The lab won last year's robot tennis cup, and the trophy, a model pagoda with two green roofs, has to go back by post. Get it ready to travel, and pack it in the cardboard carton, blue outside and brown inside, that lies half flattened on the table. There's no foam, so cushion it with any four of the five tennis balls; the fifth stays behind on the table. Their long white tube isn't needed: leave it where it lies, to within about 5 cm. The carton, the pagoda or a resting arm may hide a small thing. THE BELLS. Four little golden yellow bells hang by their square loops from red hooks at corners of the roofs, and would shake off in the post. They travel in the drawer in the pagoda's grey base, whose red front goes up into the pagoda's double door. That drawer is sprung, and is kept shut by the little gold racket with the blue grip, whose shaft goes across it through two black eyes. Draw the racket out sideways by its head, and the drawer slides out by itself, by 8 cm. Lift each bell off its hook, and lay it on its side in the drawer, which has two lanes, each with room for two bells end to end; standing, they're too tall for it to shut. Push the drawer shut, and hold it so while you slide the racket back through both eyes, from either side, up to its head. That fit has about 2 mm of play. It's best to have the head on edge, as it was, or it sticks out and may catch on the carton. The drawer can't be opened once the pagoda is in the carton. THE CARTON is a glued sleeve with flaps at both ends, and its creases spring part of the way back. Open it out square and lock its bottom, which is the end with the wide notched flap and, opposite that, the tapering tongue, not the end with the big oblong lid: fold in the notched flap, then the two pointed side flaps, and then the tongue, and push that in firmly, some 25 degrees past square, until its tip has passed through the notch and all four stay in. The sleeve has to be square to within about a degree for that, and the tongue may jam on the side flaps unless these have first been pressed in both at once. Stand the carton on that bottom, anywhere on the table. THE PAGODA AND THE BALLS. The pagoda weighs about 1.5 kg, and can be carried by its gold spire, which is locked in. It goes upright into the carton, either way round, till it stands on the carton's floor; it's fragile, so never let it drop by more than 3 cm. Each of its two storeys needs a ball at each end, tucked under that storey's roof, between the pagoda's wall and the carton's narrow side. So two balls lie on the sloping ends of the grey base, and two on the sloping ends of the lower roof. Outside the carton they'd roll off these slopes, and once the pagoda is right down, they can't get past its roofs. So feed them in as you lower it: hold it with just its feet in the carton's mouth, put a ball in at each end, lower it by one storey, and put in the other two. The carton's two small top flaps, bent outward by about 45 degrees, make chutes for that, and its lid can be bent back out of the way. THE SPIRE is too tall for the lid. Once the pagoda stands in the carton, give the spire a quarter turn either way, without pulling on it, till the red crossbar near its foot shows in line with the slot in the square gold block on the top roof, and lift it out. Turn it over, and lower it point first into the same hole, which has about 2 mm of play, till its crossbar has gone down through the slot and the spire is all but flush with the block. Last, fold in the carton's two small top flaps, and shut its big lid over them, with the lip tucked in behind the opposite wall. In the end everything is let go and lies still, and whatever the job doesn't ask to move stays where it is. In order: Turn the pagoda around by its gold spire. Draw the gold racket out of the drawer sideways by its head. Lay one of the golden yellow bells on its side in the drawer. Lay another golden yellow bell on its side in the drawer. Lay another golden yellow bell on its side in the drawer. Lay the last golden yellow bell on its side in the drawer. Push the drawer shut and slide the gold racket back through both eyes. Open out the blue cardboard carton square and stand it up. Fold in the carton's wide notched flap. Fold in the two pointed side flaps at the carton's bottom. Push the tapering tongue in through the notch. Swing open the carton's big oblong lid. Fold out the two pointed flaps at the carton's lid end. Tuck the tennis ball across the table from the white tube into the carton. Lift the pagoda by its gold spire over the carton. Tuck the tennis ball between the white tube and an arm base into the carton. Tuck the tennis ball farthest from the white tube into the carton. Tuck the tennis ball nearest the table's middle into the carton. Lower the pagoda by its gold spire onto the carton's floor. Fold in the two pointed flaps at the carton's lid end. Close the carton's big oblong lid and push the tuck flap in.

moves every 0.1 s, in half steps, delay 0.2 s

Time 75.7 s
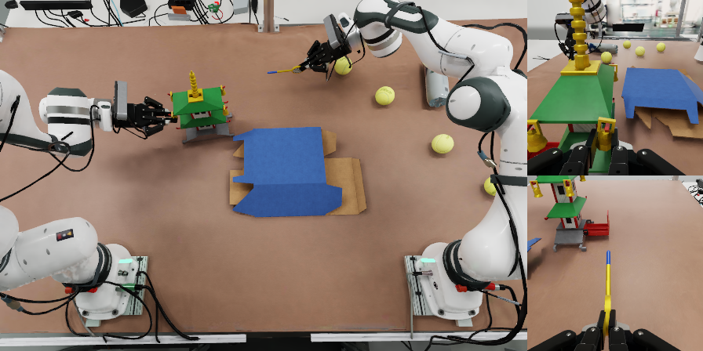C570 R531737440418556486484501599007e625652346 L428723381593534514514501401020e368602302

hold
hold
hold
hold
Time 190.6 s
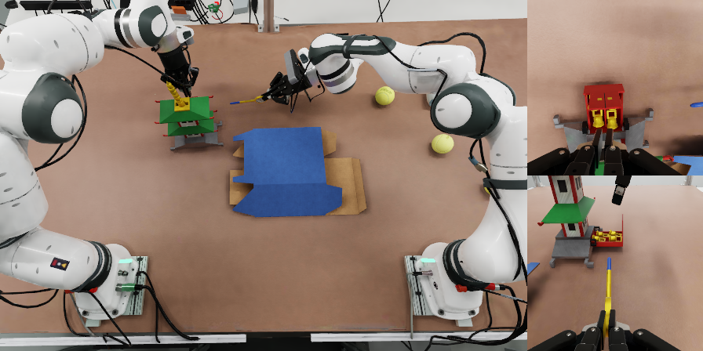C570 R495748414416553489487501599007e613652343 L432735411515593467599486508006e390623329

R444528442502506492492 L510546552480502484500
R454524448502506492492 L510544542484502488500
R464520456502506492492 L510536534486502490490
R478516468500506494492 L510526526490502494496
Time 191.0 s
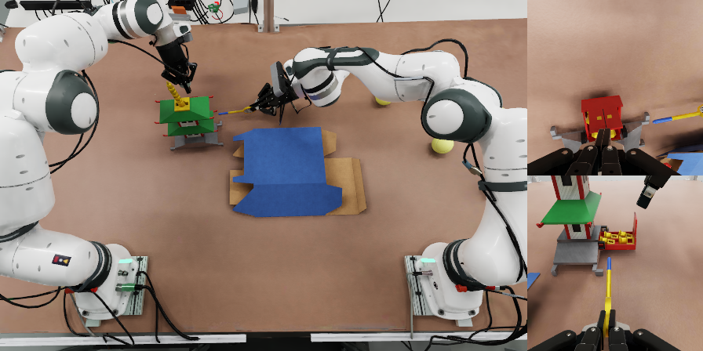C570 R484752405417555490489501599007e607653341 L432739417523587457597478508004e388636338

R492510480500506496492 L508526520492500496497
R502504488500504496492 L506528512
R508502494 L504528508
R508500494 L504528504
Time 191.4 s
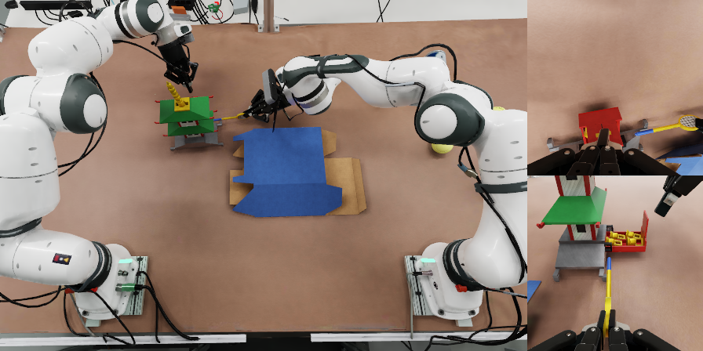C570 R479754401417556491490500599007e604654339 L432743420526585454596475508000e387645343

R508500494 L504526504
R508500494 L504526504
R508500492 L504528504
R508500490 L504526506
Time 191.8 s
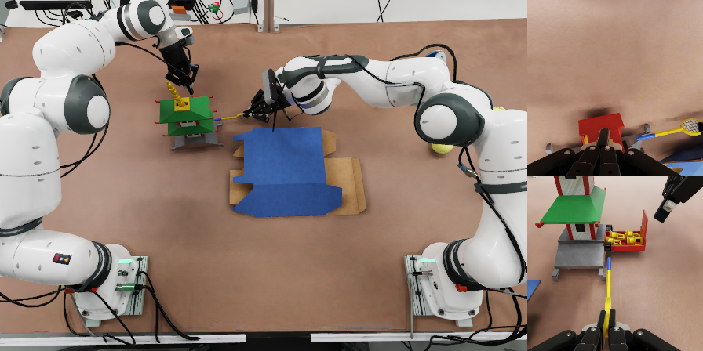C570 R480754402418556492490500600007e604654339 L432746420526584453596475508000e387648344

R506496492 L504520508
R506494494 L504516510
R506492498 L504514510
R506494500 L504512508
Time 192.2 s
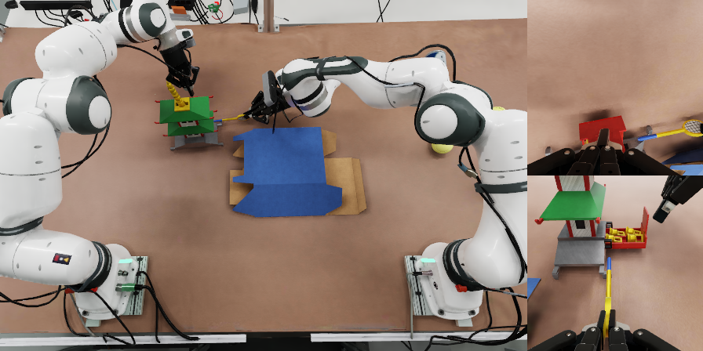C570 R480755401418557493491500600007e604653339 L432748420526584452596475508000e387649344

R504496500 L504512508
L504512506
L504508504
R496502500 L502504500
